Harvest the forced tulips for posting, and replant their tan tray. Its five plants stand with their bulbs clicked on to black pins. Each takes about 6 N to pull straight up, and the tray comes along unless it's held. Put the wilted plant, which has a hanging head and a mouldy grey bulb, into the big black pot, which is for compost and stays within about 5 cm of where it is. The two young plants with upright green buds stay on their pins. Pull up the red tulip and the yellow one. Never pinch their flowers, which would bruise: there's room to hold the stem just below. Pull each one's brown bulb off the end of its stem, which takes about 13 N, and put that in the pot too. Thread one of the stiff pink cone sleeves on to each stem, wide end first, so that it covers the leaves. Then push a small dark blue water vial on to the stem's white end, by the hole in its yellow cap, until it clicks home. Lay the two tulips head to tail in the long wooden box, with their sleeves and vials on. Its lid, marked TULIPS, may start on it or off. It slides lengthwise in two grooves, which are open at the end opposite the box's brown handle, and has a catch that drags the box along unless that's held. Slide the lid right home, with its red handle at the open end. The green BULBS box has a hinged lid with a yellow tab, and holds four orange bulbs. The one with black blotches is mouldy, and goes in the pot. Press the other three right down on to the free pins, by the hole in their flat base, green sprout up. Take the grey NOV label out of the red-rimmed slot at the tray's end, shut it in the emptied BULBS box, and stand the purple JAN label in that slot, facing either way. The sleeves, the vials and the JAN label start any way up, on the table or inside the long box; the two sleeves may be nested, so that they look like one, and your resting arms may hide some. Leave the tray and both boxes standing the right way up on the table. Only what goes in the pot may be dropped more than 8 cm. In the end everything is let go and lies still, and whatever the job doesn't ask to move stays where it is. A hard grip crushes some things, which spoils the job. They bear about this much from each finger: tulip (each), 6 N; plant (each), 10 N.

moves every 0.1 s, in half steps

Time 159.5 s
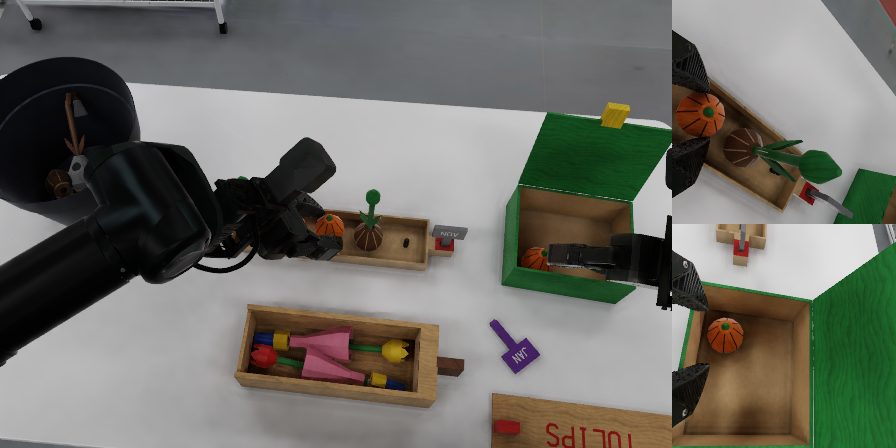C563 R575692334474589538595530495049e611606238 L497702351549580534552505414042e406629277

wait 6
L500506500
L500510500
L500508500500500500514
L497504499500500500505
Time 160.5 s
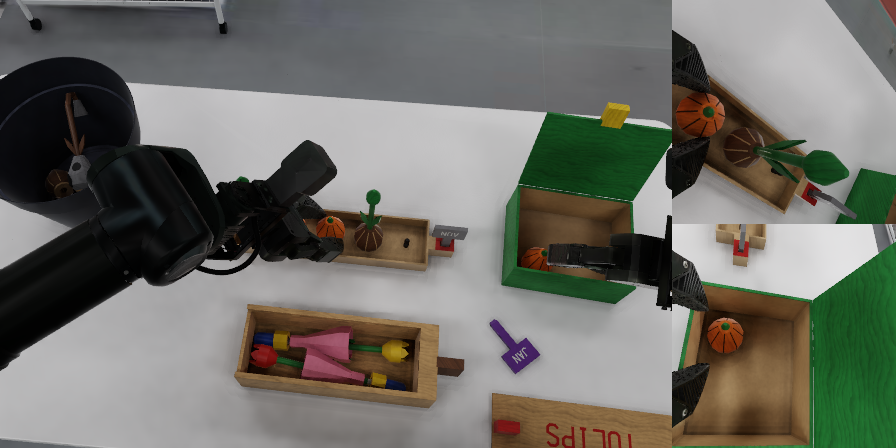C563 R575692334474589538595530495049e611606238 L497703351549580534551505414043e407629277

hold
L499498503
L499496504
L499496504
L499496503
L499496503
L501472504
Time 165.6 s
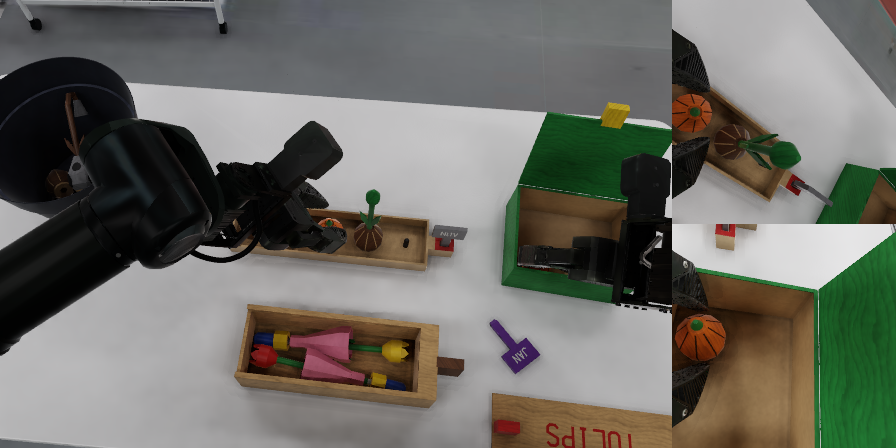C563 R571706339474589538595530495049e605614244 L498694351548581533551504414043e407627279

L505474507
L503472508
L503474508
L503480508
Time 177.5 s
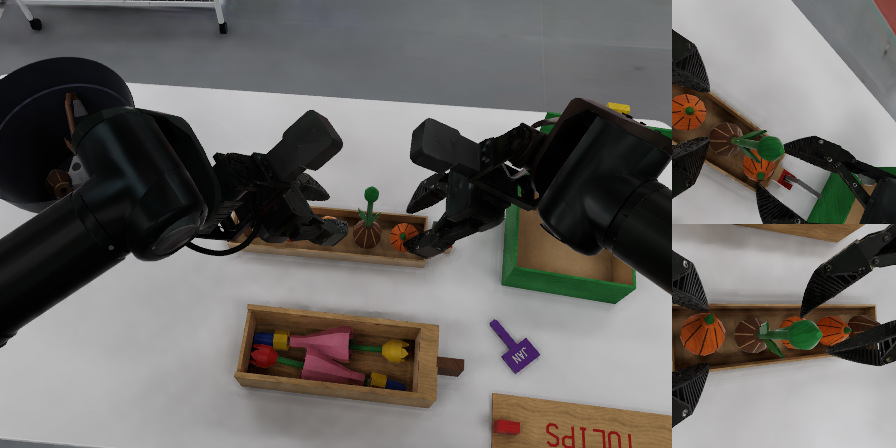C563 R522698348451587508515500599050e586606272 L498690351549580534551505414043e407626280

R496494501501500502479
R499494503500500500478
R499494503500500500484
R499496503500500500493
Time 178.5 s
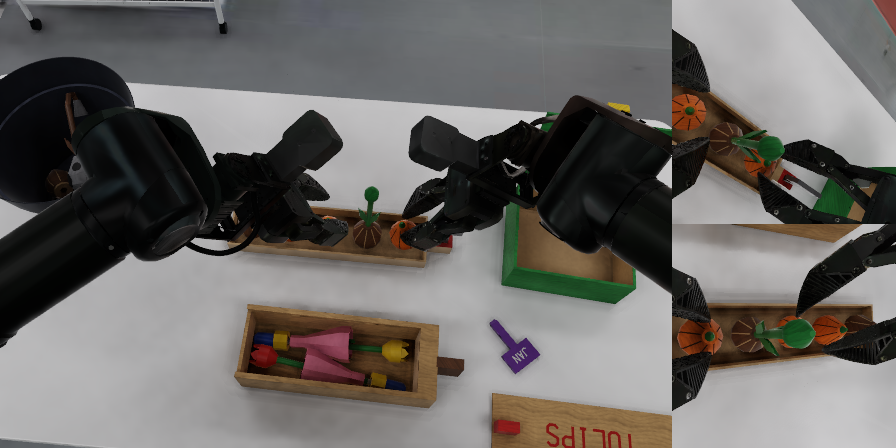C563 R521697348451587508515500599029e586606272 L498690351549580534551505414043e407626280

R501518497
R501514497
R503516497
R503522497
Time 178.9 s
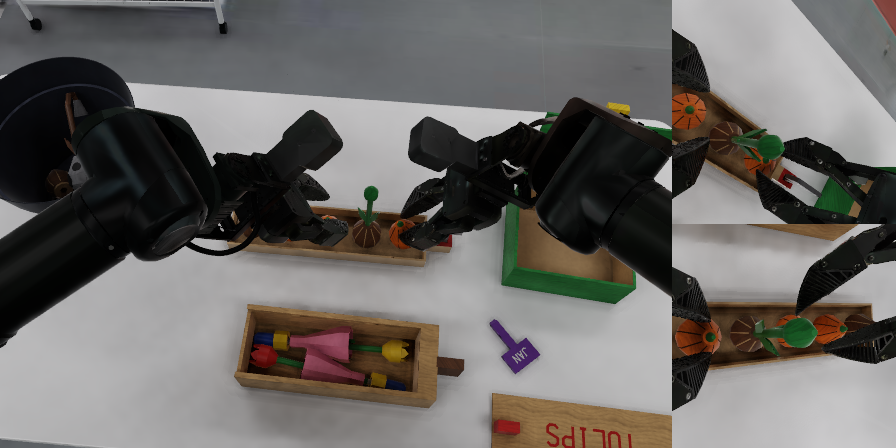C563 R521698349450586508515500599029e585607272 L498690351549580534551505414043e407626280

R504526494
R506528492
R507528491
R509526489e498516494
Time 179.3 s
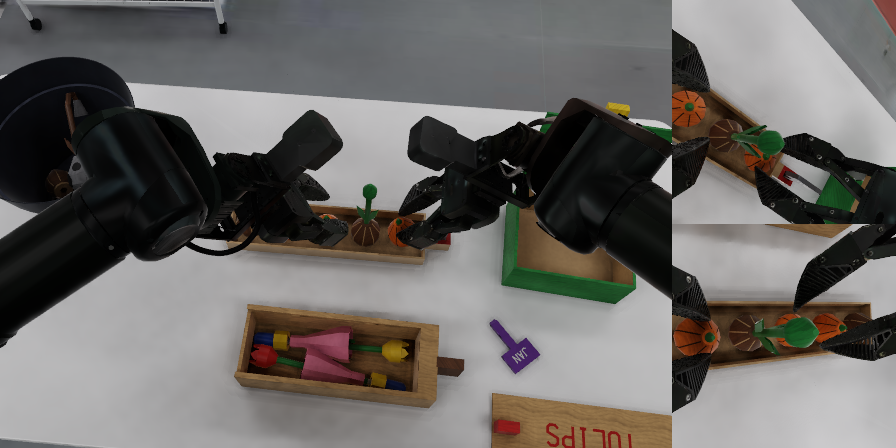C563 R520699350449586508515499599031e585607272 L498690351549580534551505414043e407626280

R509524489
R509524489
R511524488
R511524488
R511524488
R511524488
R511524488
R511524488
R511524488
R511524488
R511524488
R513520489
R516516490
R516512492
R519508493
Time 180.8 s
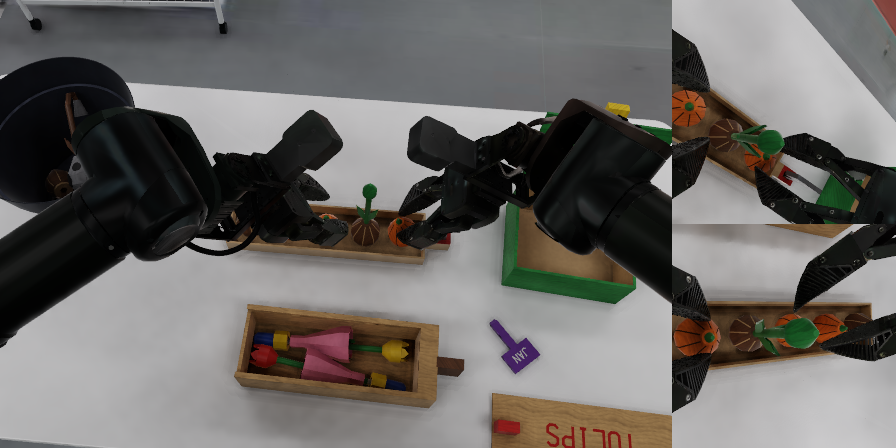C563 R520699350449586508515499599031e585608272 L498690351549580534551505414043e407626280

R519510493
R514510493
R513514494
R513518494
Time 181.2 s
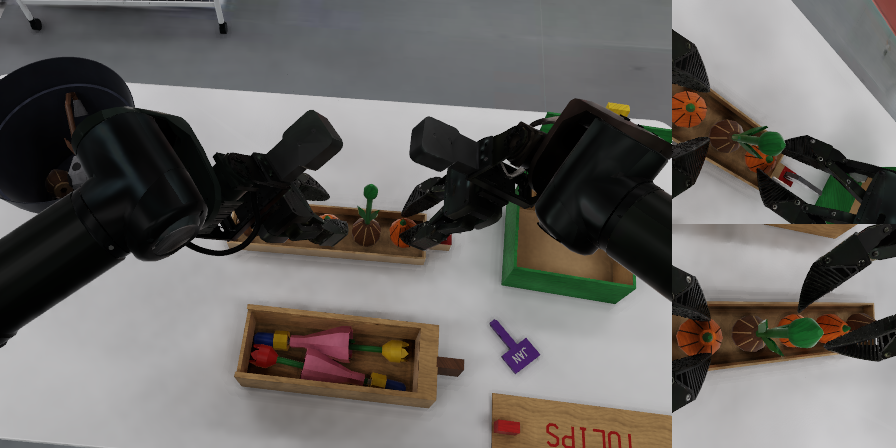C563 R521699349450586508515500599031e585608272 L498690351549580534551505414043e407626280

R513522494
R512528492
R512526492
R512526492
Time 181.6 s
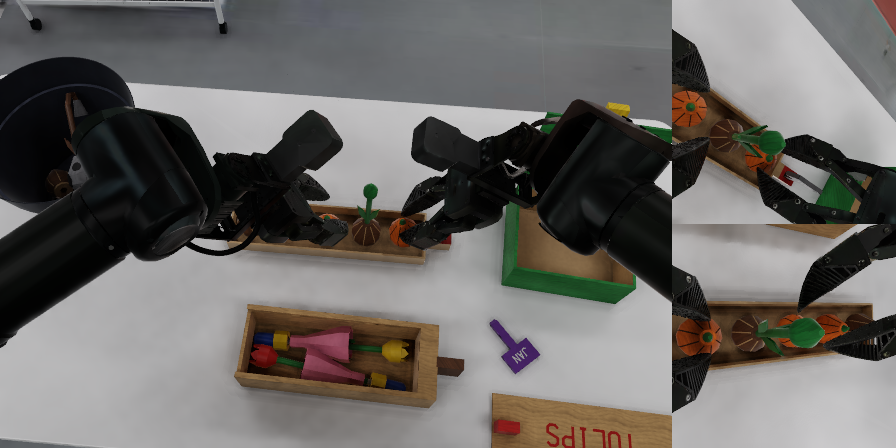C563 R521699350449585508515499599031e585608272 L498690351549580534551505414043e407626280

R514526491499502496507
R514526491
R513526489
R513526489
R513526489
R513526489
R513526489
R513526489
R513526489
R513526489
R513526489
R517526488
R519526487
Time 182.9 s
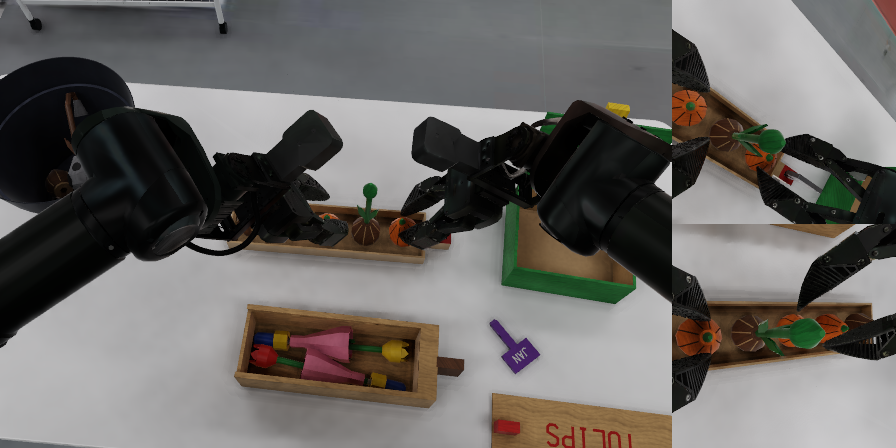C563 R521699350448585508515499599031e585609272 L498690351549580534551505414043e407626280

R523526486
R524526485496502495500
R524526485496502495500
R523524488496502495500
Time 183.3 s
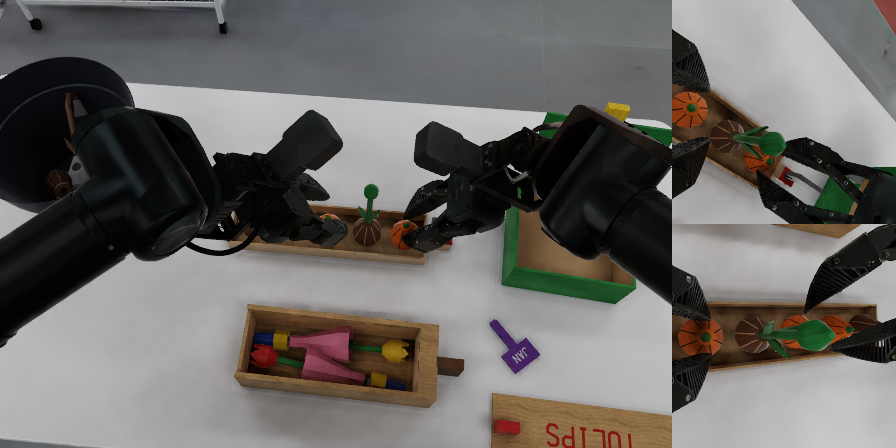C563 R522700349449586508515499599031e585609271 L498690351549580534551505414043e407626280

R518518490
R512514492
R512514492
R512514492
R513514494
R513514494
R512514492
R512514492
R512514492
R512514492
R512514492
R508506497499500496514 L495500493506476494484
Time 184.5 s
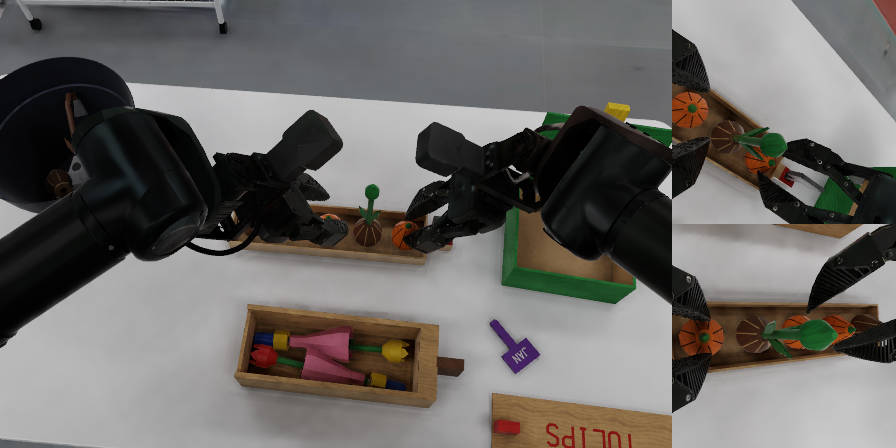C563 R523701349449586508515499599032e585609271 L498689352548579537555506417042e407629278

R503498501499500496513 L492500488512452487484
R498496501499500498510 L497510467511446482488
R491490505 L496510470512446481495
R492478503 L496516472512446481500
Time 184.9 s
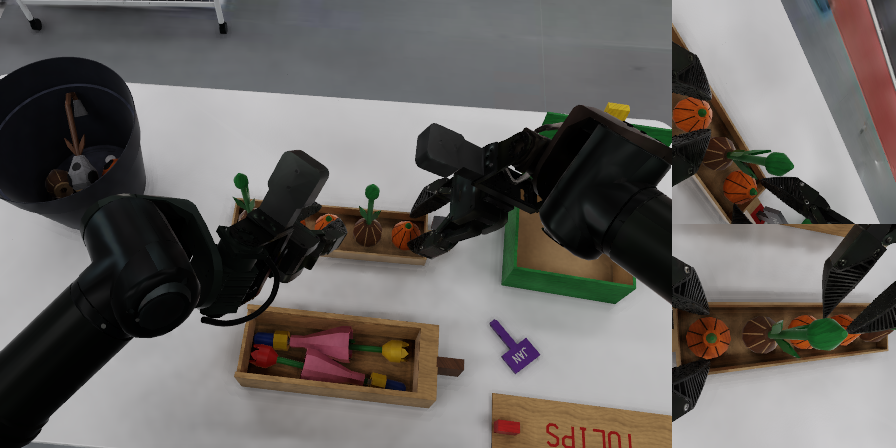C563 R524701348451587507515500599043e586608271 L495690350536569563583507445028e411645259

R492462503 L495524472513444483500
R495444504 L494532470513444483500
R497436503 L495536468511446483500
R504448499509528507500 L501530472503470490500
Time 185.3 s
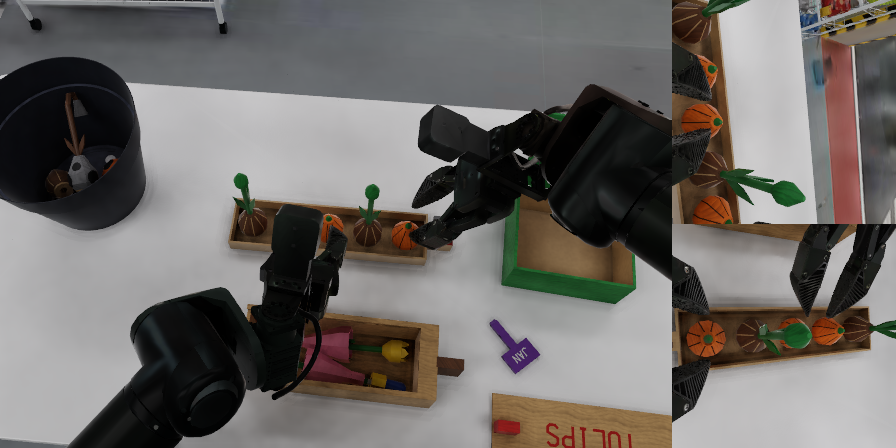C563 R524692349451586511520499598043e590605269 L493694346515559580598501481028e420654240

R512464492518556515500 L508518480499494496500
R518478473517562518500 Le486496513
R514476472519562517500e553544408 Le482494517
R512482475519562517483e536552409
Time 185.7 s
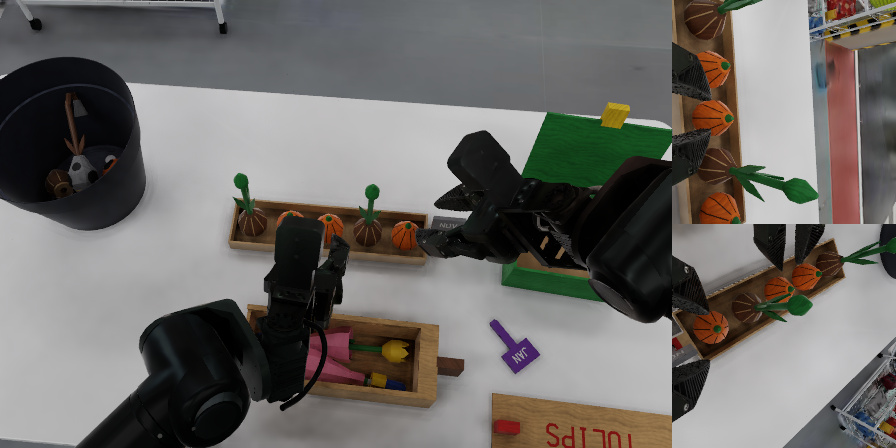C563 R529687347456577546563490577041e602610253 L493695345514558580598500483028e419654240

R512490473517562518483
R514502474517564518487
R512510475519564517495 Le484494516
R515528469517562518500 Le483492519
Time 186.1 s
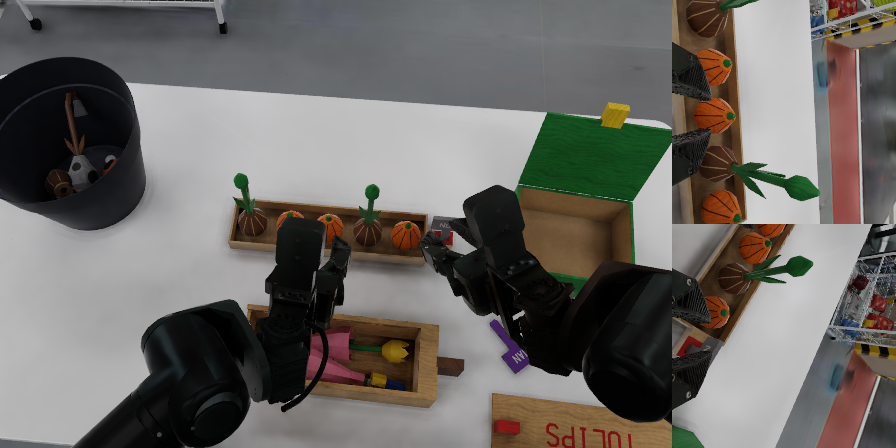C563 R534688343478564573593490536027e603621238 L494695345514558580598500482028e418654240

R513534470517562518500
R511538471517564518500e445590439
R509538471517564519500e424596440
R504526482508538512500
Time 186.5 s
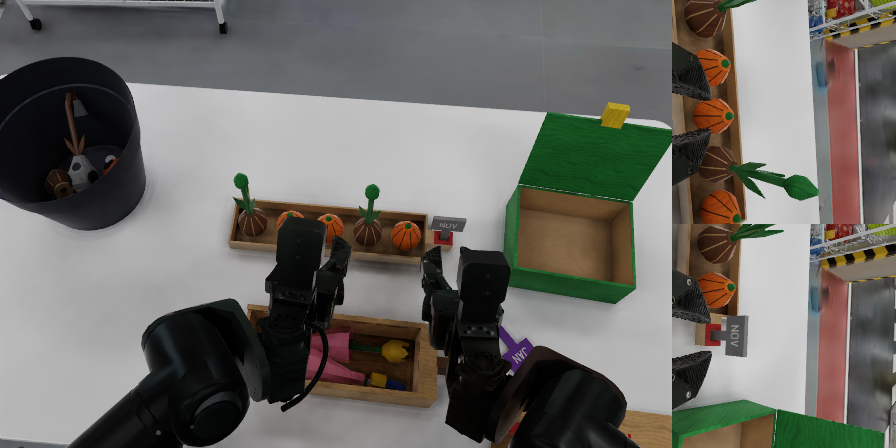C563 R537695338507554584600499493027e594636227 L494695345515558580598500482028e418654241

R497512492501508504500 Le491496511
R503492508 Le493496511
R501494504
R503496503
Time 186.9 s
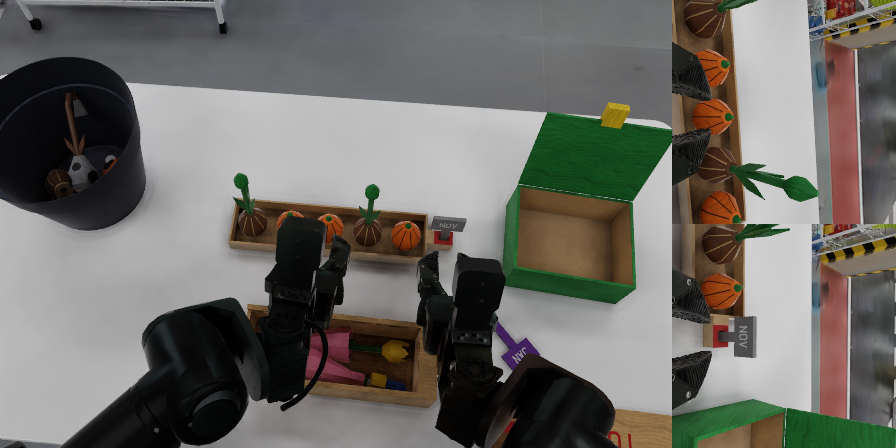C563 R537695337508553584600500491027e592638226 L494695345514558580598500482028e417653242

R501496504
R501496502
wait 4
R502512523 L504504518
R501522540 L509506531
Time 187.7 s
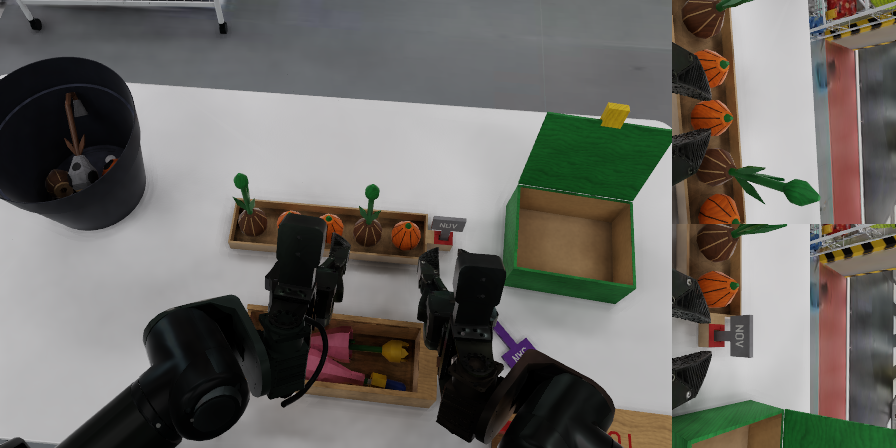C563 R537697340507553585600500491027e591638227 L494696347514559580598500482028e417653244

R501516534 L509500526
R498514526 L509500526
R498516526 L510502530
R499514522 L508500529e505490532
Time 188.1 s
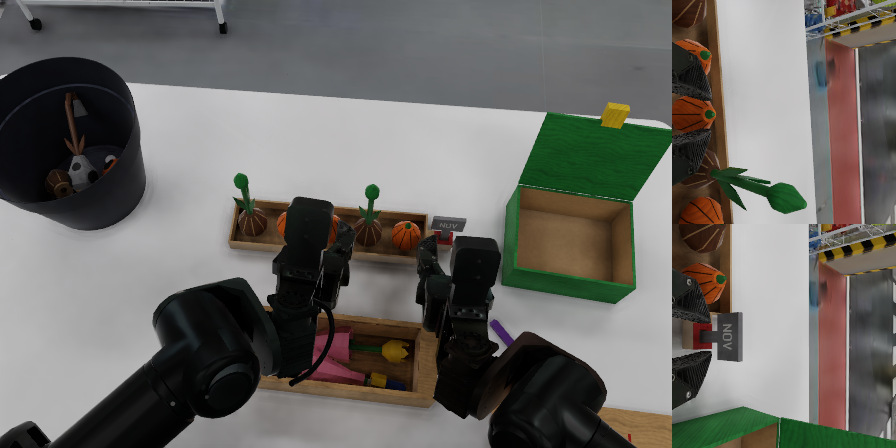C563 R537700346508553585600500491027e588640230 L496697352514559580598500482028e420652248

R500512517 L503504516e496492525
R499510515 L499510504
R498508513 L501514497
R497506510 L502510499
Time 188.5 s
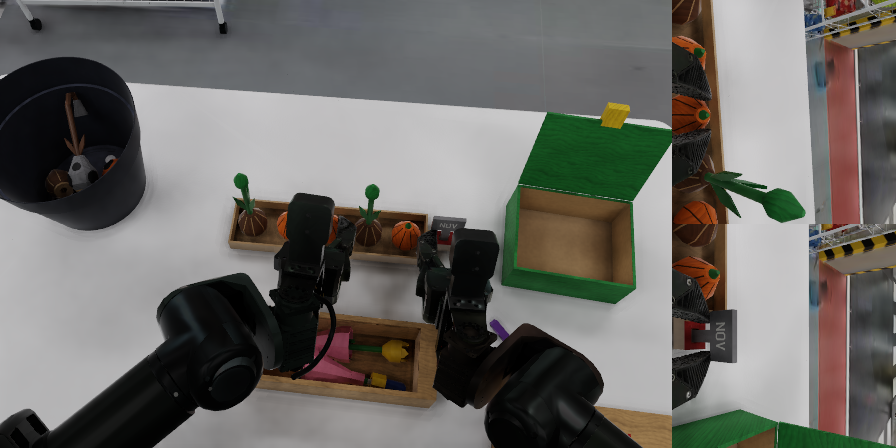C563 R538701349508553585600500491027e587641232 L496698354514558580598500483028e419651250

R498504505 L501512497
R496502501 L501514497
R496502501 L501518497e494496508
R496502501 L501518496e493494511
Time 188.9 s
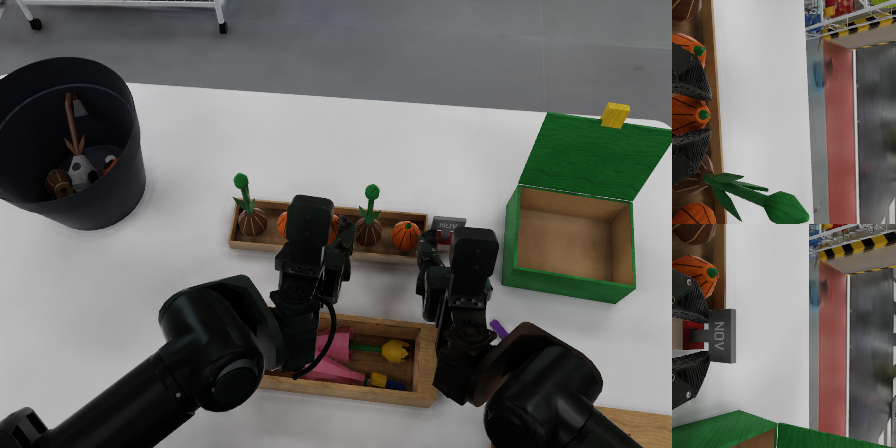C563 R538702349508553585600500491027e587641232 L496699354514557581599499483028e419651251

R496502499 L500516494
L499514492
L499514492
L499514492
L499512492
L499512492
L499512492
L499512492
L499512492
L499512492
L499512492
L499512492
L499512492
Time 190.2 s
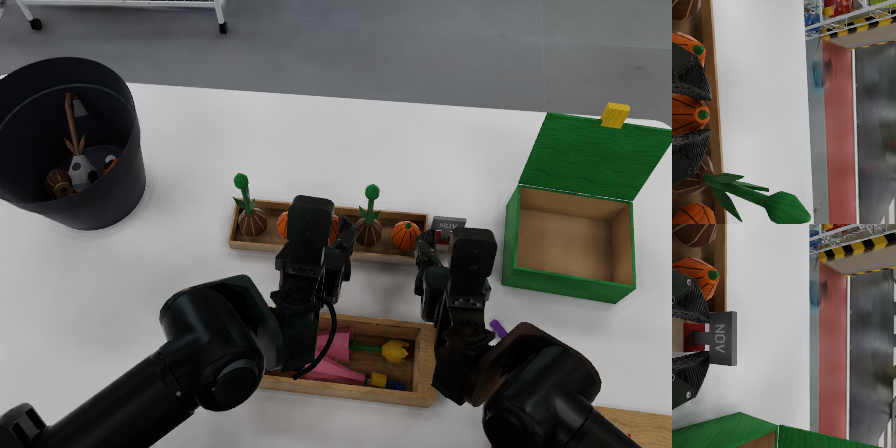C563 R537702349508553585600500491027e586641232 L496700354514557581599499483028e419651252

R500500500500502500473 L499512492
R500500500500502500473 L499512492
R500500500500500500482 L499512492
R501500502500500500490 L499512492
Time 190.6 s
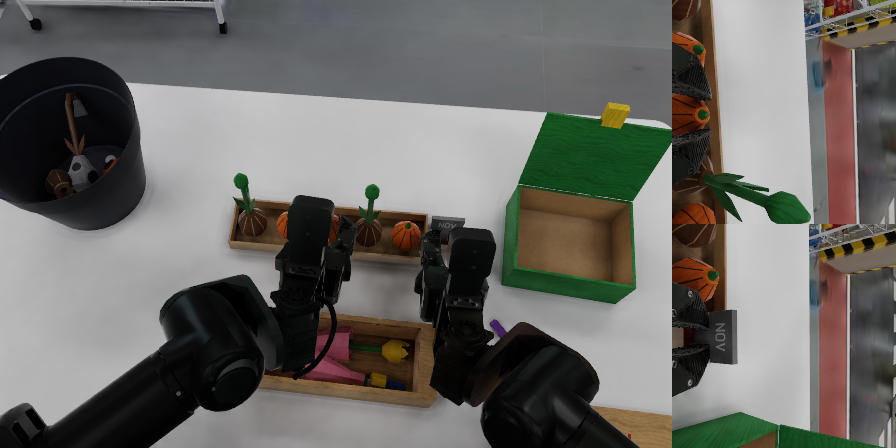C563 R537702349508553585600500490011e586641232 L496700354514557581599499483028e419651252

R501500502500500500490 L499512492
R500500500500500500490 L499512492
R500500500 L499512492
L499512492
R500486500 L499512492
R500474500 L499512492
R501452502 L499512492
R501440502 L499512492
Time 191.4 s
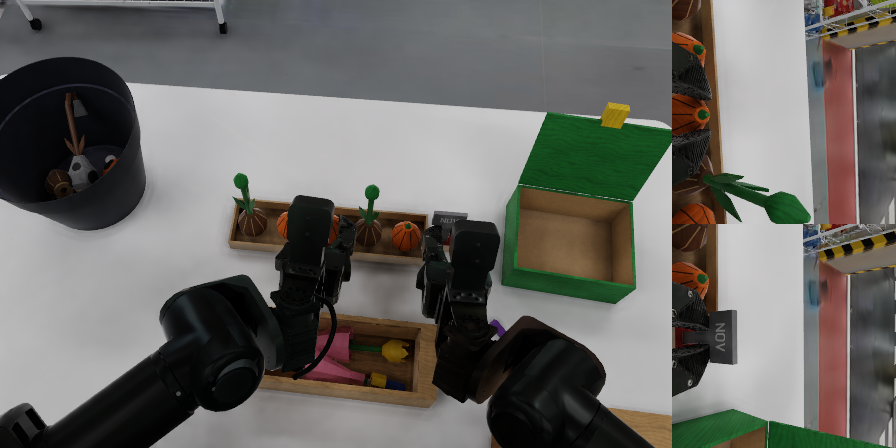C563 R537696349508553584600500490011e588640233 L496700354514557581599499483028e419651252

R501458502 L499512492
R501484502 L499512492
L499512492
L499512492
L499512492
L500512494
L500512494
L499512492
L499512492
L499512492
L499512492
L499512492
L499512492
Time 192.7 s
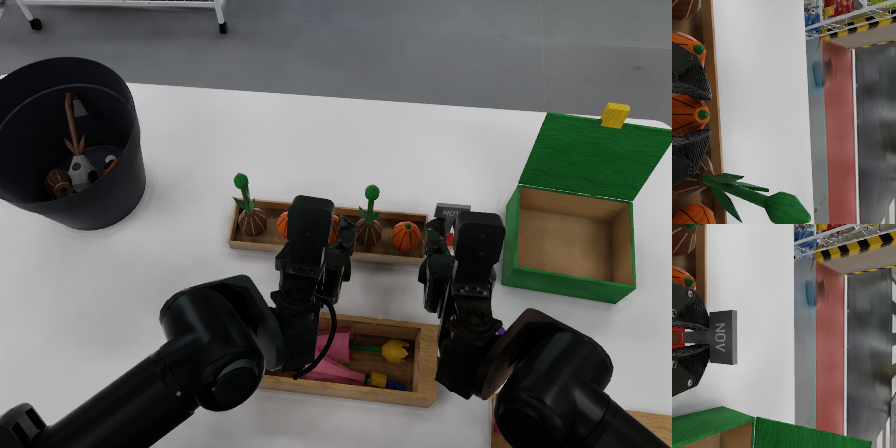C563 R537692349508553585600500491011e591637234 L496700354514557581599499483028e419651252

R524476496485484493490 L499504496496502501510
R546452492471468485490 L500498500496502501510
R577426509469458477490 L500496500498500501508
R577438503462450475490 L500492506
